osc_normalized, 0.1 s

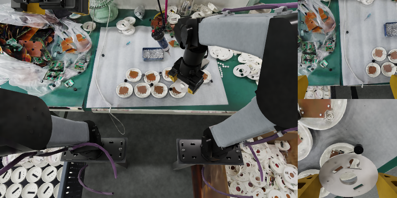R 231 -112 267, -2 1 -100, -66 -75 1, 59. L 279 228 523, 48 -2 -88, -2 -100 1, 93. Camera -85 9 768, 45 1 -89, 2 -100 0

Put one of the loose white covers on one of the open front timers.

[0.004, 0.005, -0.016, 0.000, 0.000, 0.000, 0.02, 0.000, 0.000, 0.000, 0.000, 0.000, 0.000, -1.00]
